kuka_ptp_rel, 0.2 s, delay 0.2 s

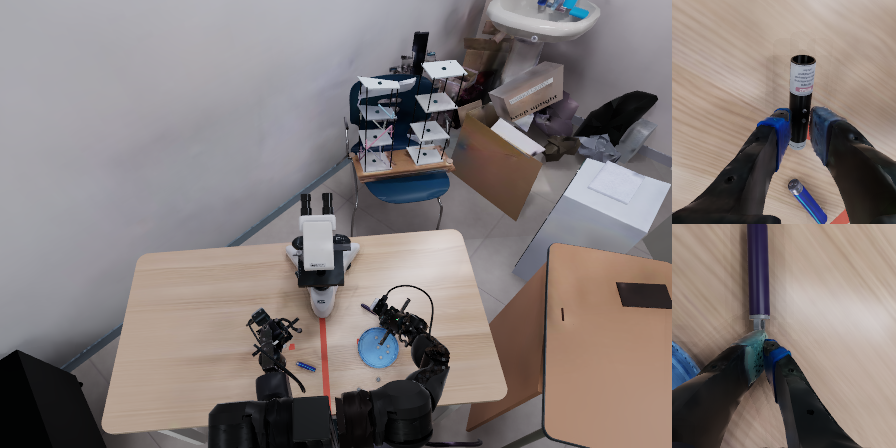R joints 37 30 -69 28 26 23 8, 363 -201 13, 51 33 -79, 74 -65 20, 0. L joints -15 9 -8 69 -2 28 65, 309 132 38, 23 1 -97, 56 -82 12, 12. Camera -114 -37 1285, 56 -3 -83, -9 -100 -2

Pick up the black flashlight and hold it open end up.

R: PTP_REL {A1 -0.08, A2 0.29, A3 0.03, A4 0.27, A5 0.04, A6 0.05, A7 0.00}
L: PTP_REL {A1 4.90, A2 -0.82, A3 4.00, A4 4.27, A5 0.13, A6 -3.09, A7 -5.28}
L: GRIP(0.0)
